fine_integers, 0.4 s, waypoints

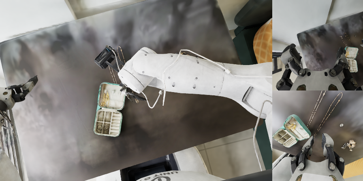R 406 0 87, 17 13 -98, 59 -81 0, 27. L 460 328 232, 78 -26 -57, -30 -95 2, 120. Camera 221 20 931, 16 -4 -99, -24 -97 0
40603,24,8670,-29039,-9504,-3186,2652,45956,32805,23181,26176,-3917,13734,12020

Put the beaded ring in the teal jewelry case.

48124,-7773,5964,-29245,-9290,-3104,2712,45956,32805,23181,26176,-3917,13734,12020
